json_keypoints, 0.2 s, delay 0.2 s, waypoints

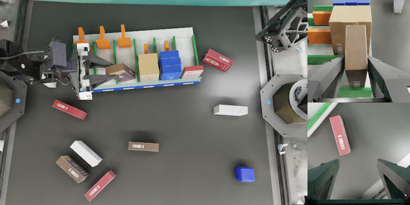R 154 -294 215, 29 33 -90, 75 -67 0, 43. L 75 96 104, 12 -97 -20, -99 -13 1, 20. Camera -137 -3 677, 21 -3 -98, 1 -100 4
{"right": {"points": [118.8, -333.4, 322.5, 130.7, -273.2, 214.8, 177.3, -314.8, 214.9]}, "left": {"points": [59.6, 213.0, 128.7, 54.8, 93.9, 104.2, 94.3, 99.0, 104.0]}}

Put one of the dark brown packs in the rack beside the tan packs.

{"right": {"points": [119.1, -333.4, 322.7, 130.7, -273.1, 214.9, 177.3, -315.0, 214.7]}, "left": {"points": [59.7, 185.0, 150.4, 58.6, 77.3, 95.5, 87.4, 81.0, 95.4]}}
